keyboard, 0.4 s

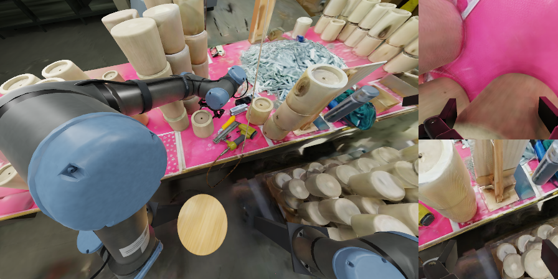R 483 229 197, 5 87 49, 99 3 -14, 88. L -52 562 475, -47 87 13, 79 48 -39, 87. Camera 653, -5 88 47, 100 6 0

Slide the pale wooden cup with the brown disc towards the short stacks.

L> a26 r1 s66 e13 l1
